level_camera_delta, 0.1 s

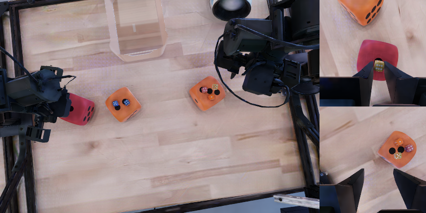R 210 554 122, -8 97 -25, -95 0 30, 47. L -265 590 49, 25 97 -4, -17 0 -99, 15. Camera 703, -1 100 9, 100 1 0

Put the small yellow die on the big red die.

R500500500500500500501 L501513499500499500485
